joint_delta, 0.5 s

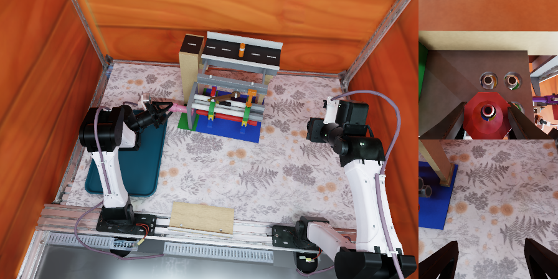R joints 2 62 67 -51 0 0, 309 -306 253, 69 0 -73, 0 -100 0, 59. L joints 6 124 43 82 60 -90, 441 206 103, 59 -81 0, 1 1 100, 34. Camera -135 19 940, 47 2 -88, 8 -100 2

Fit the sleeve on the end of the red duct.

R500500500500500500501 L480497488509474499466
